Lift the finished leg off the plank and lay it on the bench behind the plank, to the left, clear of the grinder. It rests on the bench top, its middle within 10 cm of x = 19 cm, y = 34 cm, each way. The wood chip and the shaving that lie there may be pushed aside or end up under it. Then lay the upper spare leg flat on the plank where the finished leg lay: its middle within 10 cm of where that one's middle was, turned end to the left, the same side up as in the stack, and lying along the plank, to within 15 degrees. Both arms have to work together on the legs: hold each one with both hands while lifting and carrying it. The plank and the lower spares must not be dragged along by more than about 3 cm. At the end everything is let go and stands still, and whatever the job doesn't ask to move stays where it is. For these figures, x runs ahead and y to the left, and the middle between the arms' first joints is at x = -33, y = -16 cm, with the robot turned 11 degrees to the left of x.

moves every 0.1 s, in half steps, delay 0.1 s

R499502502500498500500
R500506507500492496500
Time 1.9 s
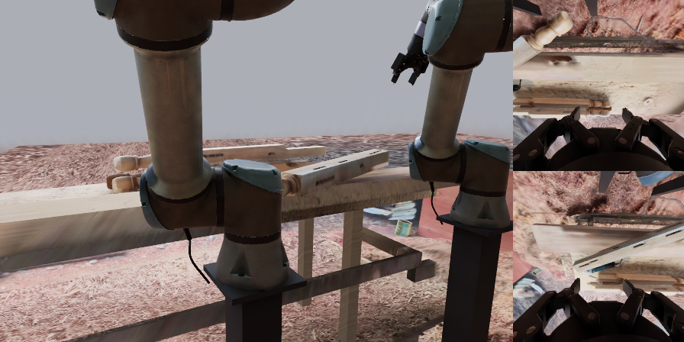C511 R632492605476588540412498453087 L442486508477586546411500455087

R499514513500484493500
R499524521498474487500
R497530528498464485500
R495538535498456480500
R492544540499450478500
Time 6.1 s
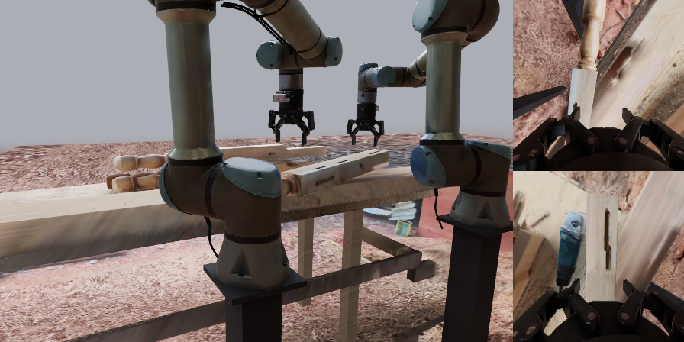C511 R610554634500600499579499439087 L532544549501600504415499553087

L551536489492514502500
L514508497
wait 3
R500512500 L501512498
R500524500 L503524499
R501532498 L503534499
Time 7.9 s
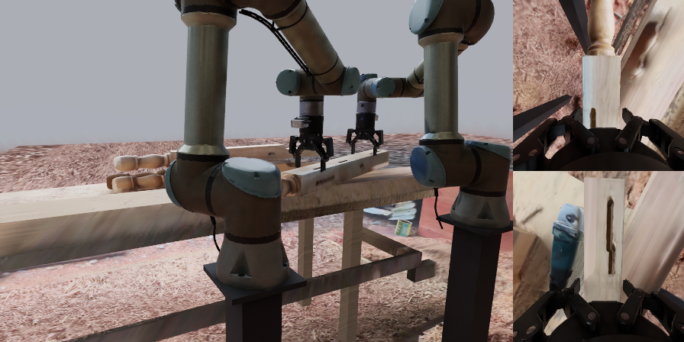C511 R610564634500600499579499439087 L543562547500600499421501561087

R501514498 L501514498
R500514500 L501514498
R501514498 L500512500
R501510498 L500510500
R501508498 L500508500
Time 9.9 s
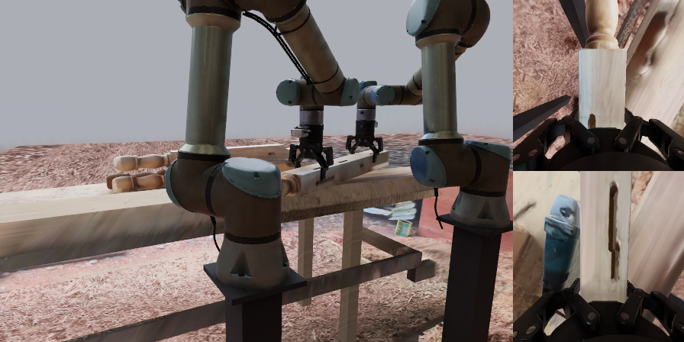C511 R610571634500600499579499439087 L543569547500600499421501561087

R501502498500500500460 L500502500500500500460
R500502500499500502460 L500502500502500501460
R500502500499500502460 L500502500502500501460
R500502500499500502460 L500502500502500501460
hold
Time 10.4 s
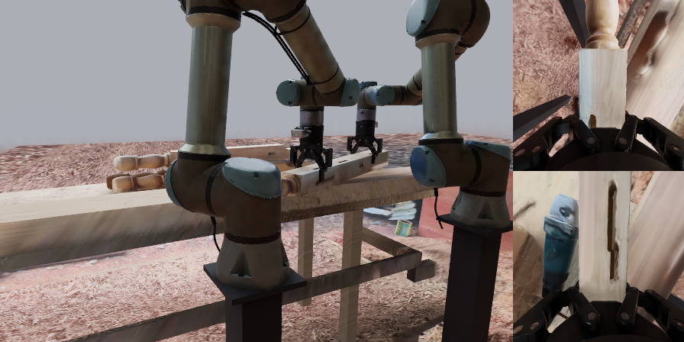C511 R610571633500600499579499439076 L543569546500600499421500561077

R500490500 L498490499
R498478499 L497478501
R500466500 L497466501
R498460503 L498462503
R498462503 L498462503
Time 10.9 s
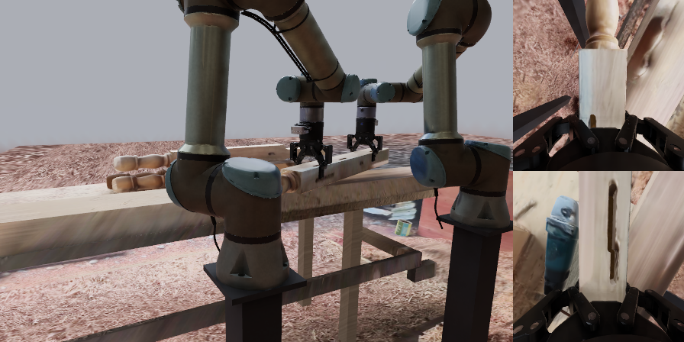C511 R610568633500600498579499439076 L543566546499600499421500561077

R496462502 L496464502
R495462504 L495464504
R492462502 L492464502
R491464504 L491464504
R487466502 L487466502
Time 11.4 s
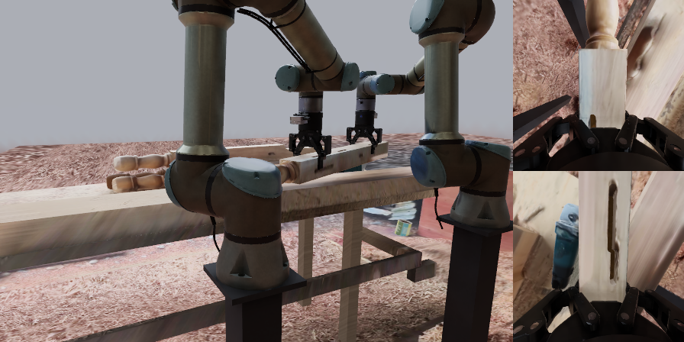C511 R609560633500600498579499439076 L542558546499600499421500561077

R485466505 L485466505
R488474504 L486474503
R495484504 L493484503
R499494502 L499494502
R501494503 L501496503
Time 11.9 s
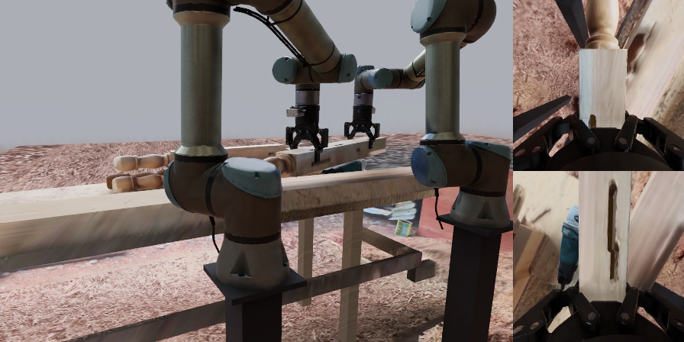C511 R607556633500600498579499439076 L539554546499600499421500561077

R501494503 L501496503
R501494503 L501496503
R501494503 L501496503
R501494503
R499496502
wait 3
R492500497502502501490 L488500500
R483500497 L477500502500502500490
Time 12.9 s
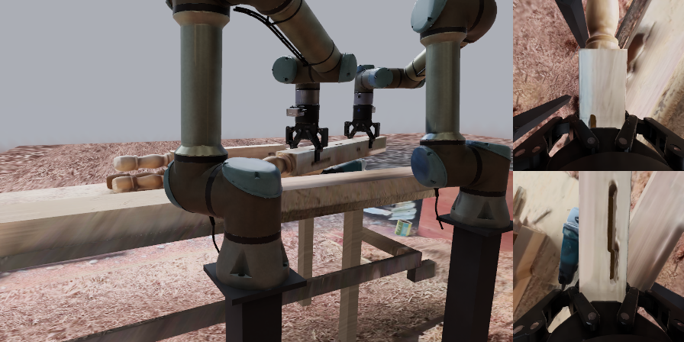C511 R607555634500600498579499439076 L539553547499600499421500561077

R477500495500504500490 L467500503
R478502494 L466502502498504499490
R478504494498504499490 L467502501
R479504492 L467504501500504500490
R478502494500504500490 L467502503
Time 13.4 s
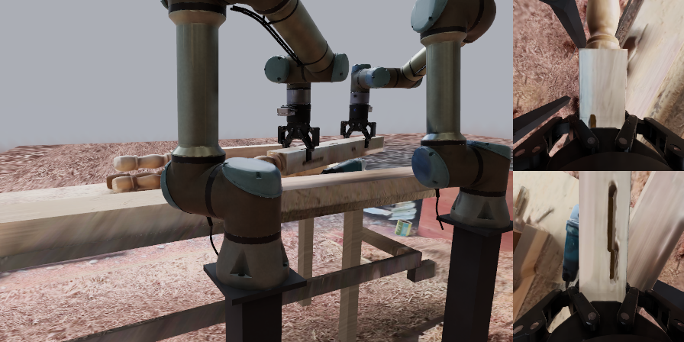C511 R602555633500600499578500437076 L532553548500600499422501563077

R478502494 L466502502500504500490
R478504494498504499490 L466502502500504500490
R478504494 L466502502500504500490
R478504494498504499490 L467504503499504502490
R478504494 L467502503499504502490
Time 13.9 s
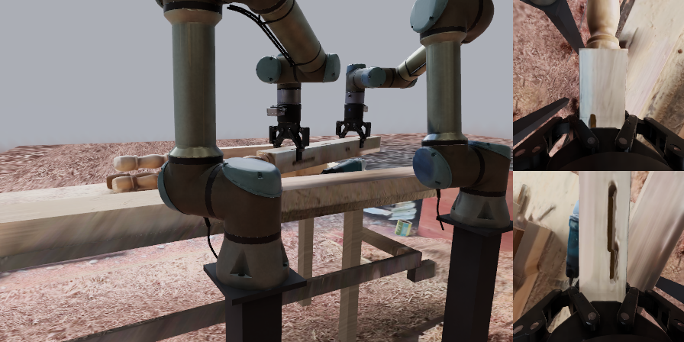C511 R597555632500600499576500435076 L525553549500600500424501565077

R478504494500504500490 L466504502499504502490
R478502494 L467502503500504500490
R478504494500504500490 L466502502
R477504495 L468502502500504500490
R477504495498504499490 L467504503
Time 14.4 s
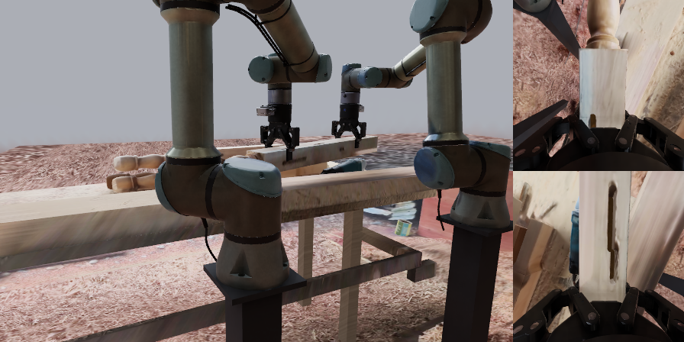C511 R592555630500600500574500433076 L517553550500600500426500567077

R477502495 L467504503500506500490
R478502494498504499490 L466504502
R479504492498504499490 L467504501
R479504492 L467504501499504502490
R478504494500504500490 L467504501
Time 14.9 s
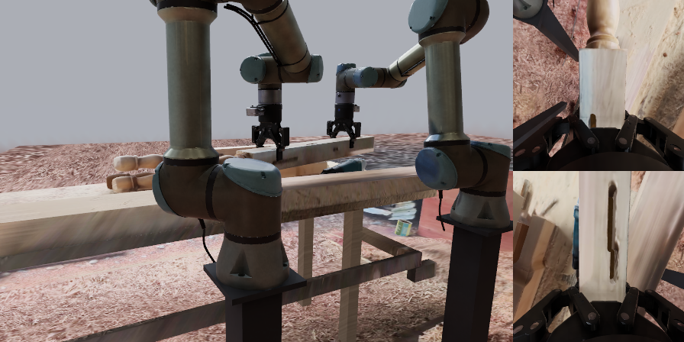C511 R587554629500600500572500431076 L510553551500600500428500569077

R478504494 L467502503499504502490
R477502495500504500490 L466502502498504499490
R478502494 L467502503
R478502494498504499490 L466504502498504499490
R478504494 L468506502
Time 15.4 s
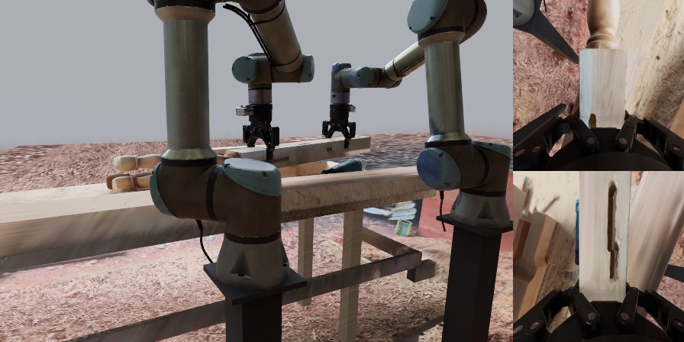C511 R581554628500600500570500428076 L503553551501600500430501571077

R478504494498504499490 L466504502499504502490
R478504494 L467504503499504502490
R478502494500504500490 L466504505499506502490
R478504494500504500490 L467504503
R478504494500504500490 L468504502
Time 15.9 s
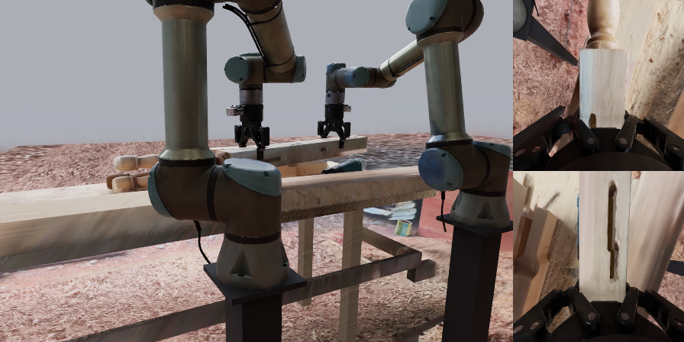C511 R576554627500600500568500426076 L495553553500600500432500574077

R477504495498504499490 L468504502500504500490
R477502495 L467504503
R478502494498504499490 L467504503500506500490
R478504494 L467504503
R476504492500504500490 L466506502
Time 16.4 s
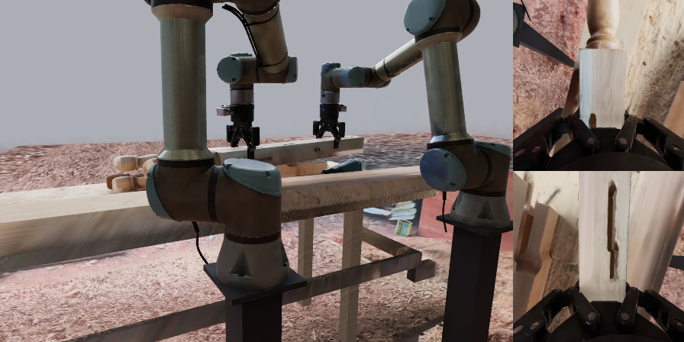C511 R571554625500600500566500424076 L488553554500600501434500575077

R478504494 L467504503497504501490
R476502492500504500490 L466504502
R477502495498504499490 L467504503498504499490
R475502494 L467506501500504500490
R478504494499504497490 L468506502
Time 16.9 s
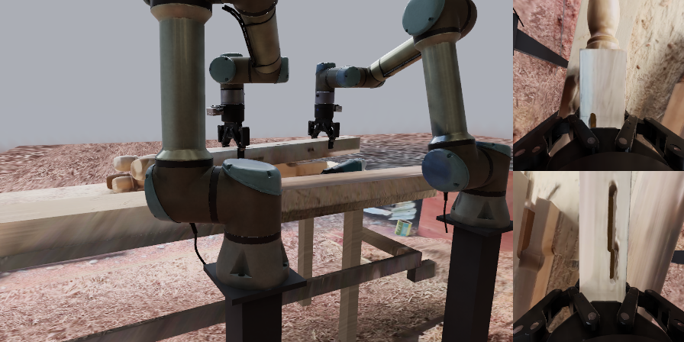C511 R565554624500600500563500423076 L480553555501600500436500577077

R478504494501504498490 L467504503499504502490
R478504494 L467504503497504501490
R478502494500504500490 L467502503497504501490
R476502492 L468504502498504499490
R476504492498504499490 L468506502
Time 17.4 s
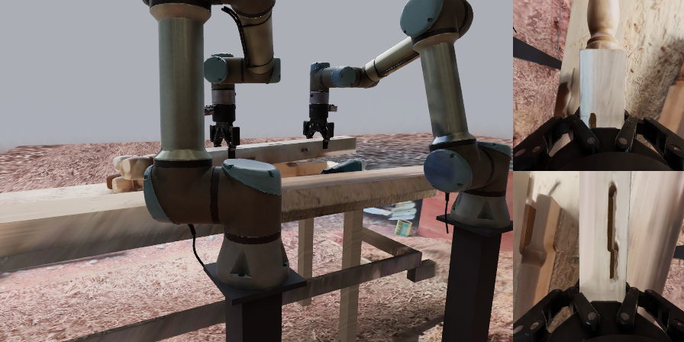C511 R560554623500600500561500421076 L473553556500600500439500579077

R475504494 L467506503500504500490
R478504494498504499490 L467504503
R478504494500504500490 L466502505499506502490
R479504492500504500490 L467504503
R476504492500504500490 L467504503498504499490
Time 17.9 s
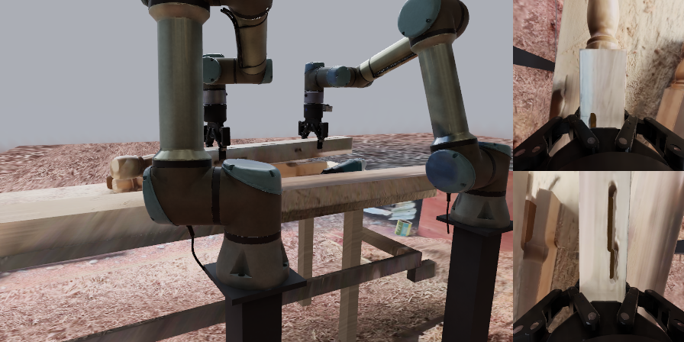C511 R555554621500600500559500419076 L466553557500600500441500581077

R475502494 L468506502498504499490
R475502494498504499490 L466504502
R478502494 L468506502499504502490
R476504492498504499490 L467504503
R476504492500504500490 L467504503500504500490
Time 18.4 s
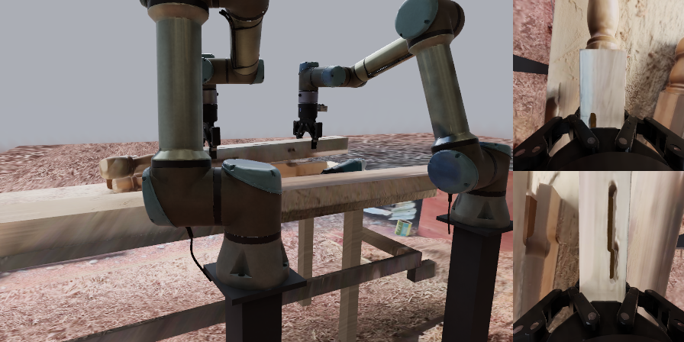C511 R549554620500600500557500418076 L458553558500600500443500582077

R476504492500504500490 L466504505498504499490
R477504491498504499490 L467504503
R477504495499504497490 L467504503497504501490
R476504492 L467506501
R476506492500504500490 L467506503500504500490
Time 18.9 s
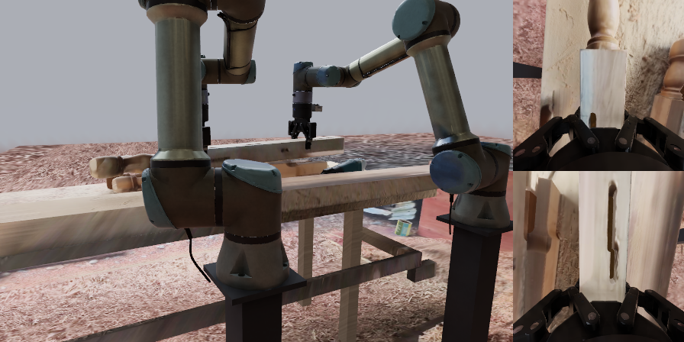C511 R543554618500600500554500416076 L451553559501600500446500584077

R476504492 L468506502500504500490
R476504492500504500490 L467504503500504500490
R476504492 L467504503497504501490
R476506492499504497490 L467506503497506501490
R476506492 L467506503
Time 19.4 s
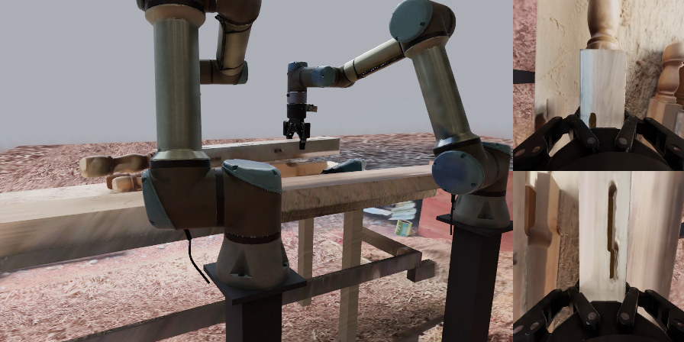C511 R538554616500600500551500414076 L443553560500600501448500586077

R476504492498504499490 L467506503
R478504494 L469506504500504500490
R476506492498504499490 L467506503
R476506492500504500490 L467508503500504500490
R476508492501504498490 L467506503498504499490
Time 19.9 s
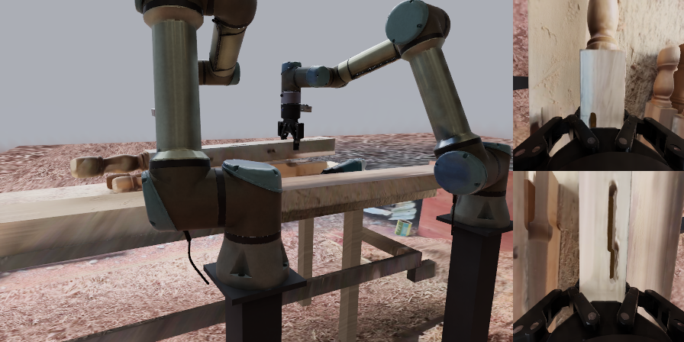C511 R532554615500600500549500413076 L436554561500600501451500587077

R476508492501504498490 L467508503
R475506494499504497490 L467508503498504499490
R476506492 L470508503
R476508492498504499490 L468508502500504500490
R476510492 L469508504500504500490
